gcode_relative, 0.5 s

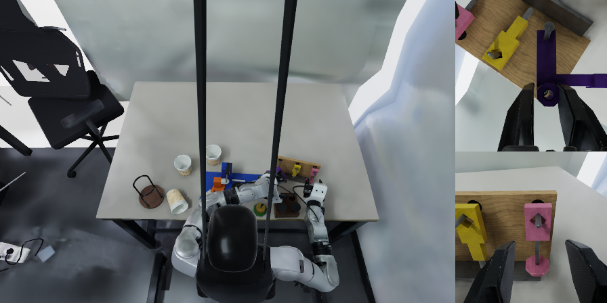R 328 -307 100, 96 -19 -18, -20 -98 0, 38. L 350 -167 115, 67 -47 -57, 11 83 -55, 18. Camera -117 3 1061, 51 3 -86, 3 -100 -2

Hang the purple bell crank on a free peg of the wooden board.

T1 G91 G1 X0.0 Y0.0 Z0.0 A0.0 B0.0 C0.0 S40.0
T2 G91 G1 X4.2 Y-1.3 Z-0.5 A0.0 B0.0 C0.0 S4.3
